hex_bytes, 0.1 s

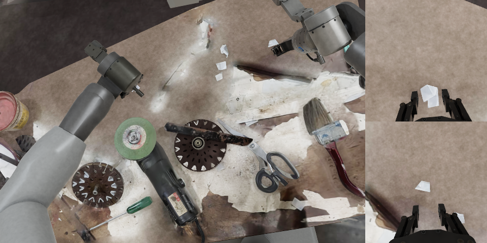R 90 807 412, -21 90 38, 88 1 47, 33. L -346 835 346, -27 93 27, 70 -1 71, 40. Camera 850, -21 94 26, 97 22 0

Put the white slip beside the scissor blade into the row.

7818AE7BF8457F578387C8008008008008007F6854
